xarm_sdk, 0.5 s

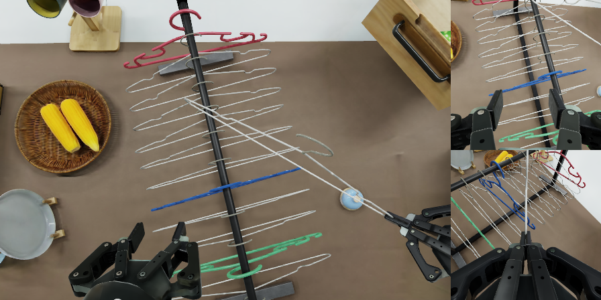R 427 -274 386, 43 65 -63, 86 -51 6, 3. L 422 91 479, 52 -10 -85, -1 -99 11, 54. Camera 467 2 874, 16 0 -99, -2 -100 0
right.set_servo_cartesian([426.7, -273.7, 385.9, 174.5, -50.6, 63.9])
right.set_gripper_position(29)
left.set_servo_cartesian([422.5, 91.1, 478.9, 172.6, -31.0, 3.2])
left.set_gripper_position(520)

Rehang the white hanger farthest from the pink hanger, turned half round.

right.set_servo_cartesian([369.3, -119.5, 370.7, 166.8, -53.6, 45.1])
right.set_gripper_position(2)
left.set_servo_cartesian([420.3, 17.3, 509.4, 169.1, -28.0, 29.5])
left.set_gripper_position(522)
